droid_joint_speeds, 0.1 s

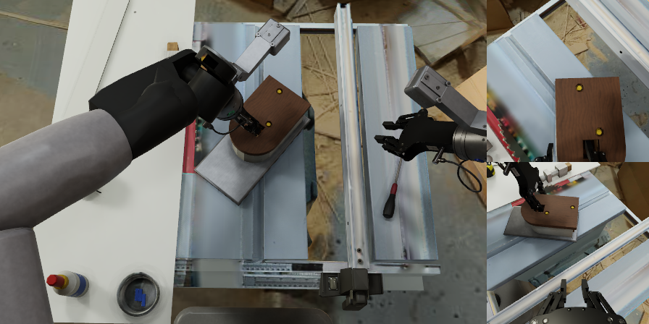R joints 113 68 -125 -97 71 27 34, 488 -212 155, 36 56 -75, 84 -55 0, 22. L joints -105 14 126 -70 -127 49 9, 546 40 75, 21 -17 -96, -62 -78 0, 50. Camera 172 32 909, 33 0 -95, 1 -100 0

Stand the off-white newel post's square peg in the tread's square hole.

[0.00, 0.00, 0.00, 0.00, 0.00, 0.00, 0.00, 0.68, -0.24, 0.13, -0.04, -0.18, -0.12, 0.16, 0.04, 0.28]
